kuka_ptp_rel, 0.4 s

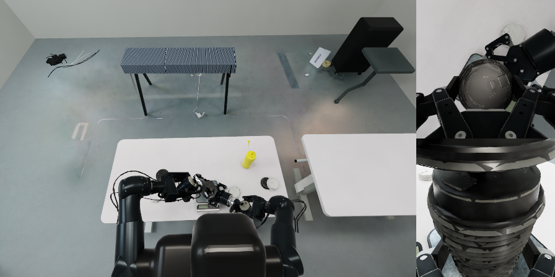R joints 53 -12 -29 70 71 32 11, 349 -11 65, 46 78 -44, 86 -50 0, 84. L joints -90 9 16 -89 -112 29 -20, 351 -11 181, 24 -40 -88, -86 -51 -1, 76. Camera 56 4 1252, 49 -1 -87, -2 -100 1

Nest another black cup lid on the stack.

R: GRIP(78.1)
L: PTP_REL {A1 0.27, A2 -1.88, A3 3.38, A4 1.82, A5 0.13, A6 -3.19, A7 1.36}
L: GRIP(70.2)
